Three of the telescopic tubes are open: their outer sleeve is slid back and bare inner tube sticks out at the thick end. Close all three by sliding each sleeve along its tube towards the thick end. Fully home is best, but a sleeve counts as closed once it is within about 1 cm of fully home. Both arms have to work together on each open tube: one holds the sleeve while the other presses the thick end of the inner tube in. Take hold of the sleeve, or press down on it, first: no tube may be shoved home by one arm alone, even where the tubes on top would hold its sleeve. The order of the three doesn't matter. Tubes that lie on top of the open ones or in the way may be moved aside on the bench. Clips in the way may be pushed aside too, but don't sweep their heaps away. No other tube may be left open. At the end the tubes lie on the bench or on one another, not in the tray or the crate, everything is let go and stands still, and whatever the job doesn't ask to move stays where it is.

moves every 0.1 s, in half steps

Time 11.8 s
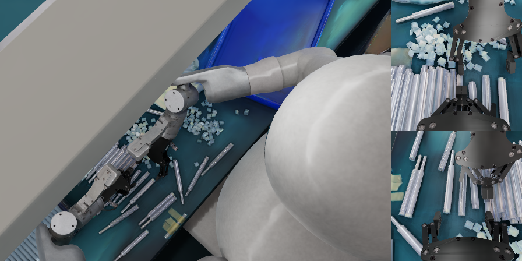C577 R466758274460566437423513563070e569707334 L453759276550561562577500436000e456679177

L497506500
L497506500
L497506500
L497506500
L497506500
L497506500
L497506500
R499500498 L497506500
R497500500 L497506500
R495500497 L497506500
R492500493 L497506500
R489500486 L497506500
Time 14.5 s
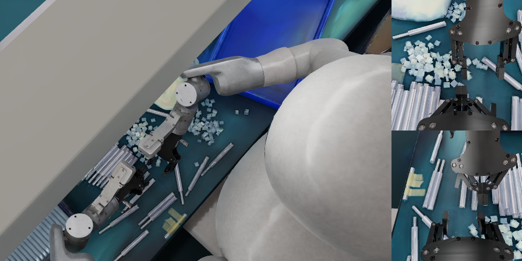C577 R476746275461565435419510558041e577705340 L466748276545562564581500442000e458669168

R592482531502490506464 L596474489498492501500
R595496531502490506474 L600486486497492500500
R598512532504492505479 L602498487499492498500
R596518530504492505492e597478512 L599506489499492498500
R591532527504492505492e591480504 L594520489497492500500
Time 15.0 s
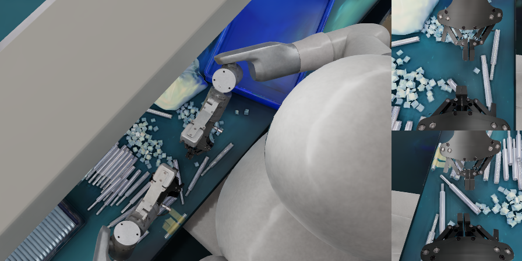C577 R498746282462564433414502551001e599700347 L489747274539563567586501449000e461664162

R584542525501492504500 L586526489497492500500
R570544520501494502500 L575528491497494497500
R559542519503496500500 L563526492497496497500e513534497
R533524509 L534516498e512524496
R517512502 L517504499
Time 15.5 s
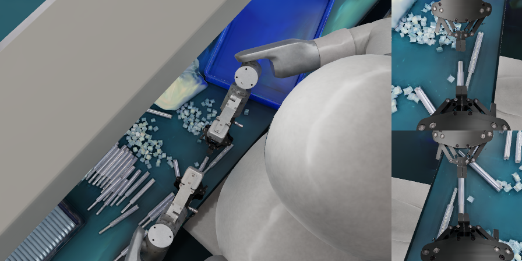C577 R511753286464564432412500547000e611695347 L503752272536564567588500453000e463669162

R504504499
R504504499
R504504499
R504504499
R503504500
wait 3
R500504500 L500508500
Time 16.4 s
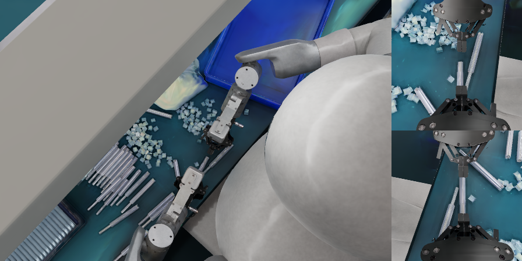C577 R511754286464564432412500547000e611695347 L503752273536564567588500453000e463669162

R499506498 L500514500
R499510496 L500526497
R497514493 L500532497
R495518491 L502528499
R495518491 L503520500
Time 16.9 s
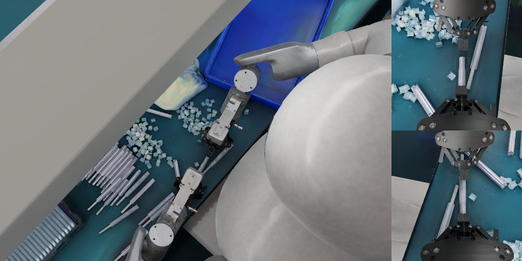C577 R511757286464565433412500547000e610696346 L502758273536564567588500453000e464672163

R497518493 L502514499
R495516494 L503512497
R495512494 L503508497
R496508495 L503508497
R499504496 L503506497
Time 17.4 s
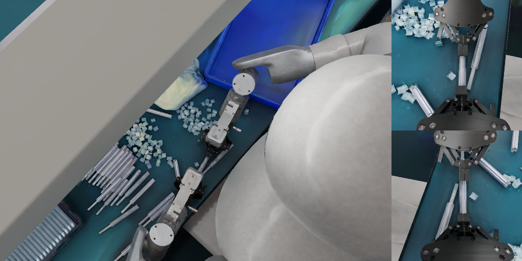C577 R510761285464565433412500547000e609698345 L502759273536564568588500453000e464673163

L502506496
L502506496
L502506496
L502506496
L502506496
L502506496
L502506496
R497500497 L502506496
R495500494 L502506496
R491500486 L502506496
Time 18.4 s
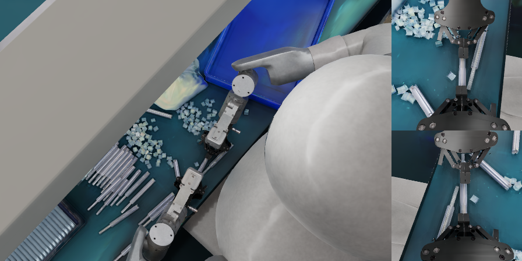C577 R510761283464564432412500547000e609698345 L502759273536564568588500453000e464674163

R488500482 L502506496
R488498479 L502506496
R488498479 L502506496
R490498485 L502506496
R493498488 L502506496
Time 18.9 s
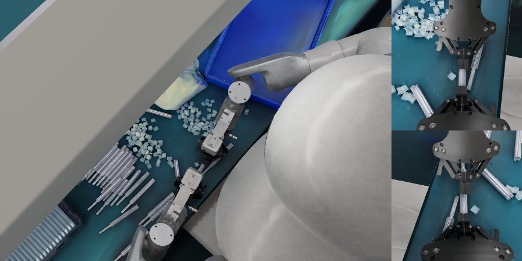C577 R508761279464565433412500547000e606701343 L502759273536564568588500453000e464674163

R494498492 L502506496
R494498492 L502506496
R497498493 L502506496
R497498493 L502506496
R497498493 L502506496
R497498493 L502506496
R497498493 L502506496
R497498493 L502506496
R500490500 L502494496
R502484506 L502484496
R508474517498500501514 L502472496500500500514
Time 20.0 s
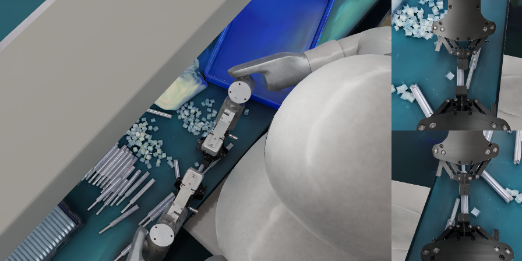C577 R508759279464564432412500547001e607700344 L503757272536564567588500453001e464671162

R513472528500500500506 L497464497500500500506
R515462537501500502516 L490456485500500500516
R516454541501500502511 L484450474500500500511
R519448546503500500532 L478448464500500500532
R519446546503500500525 L476446458501500502524
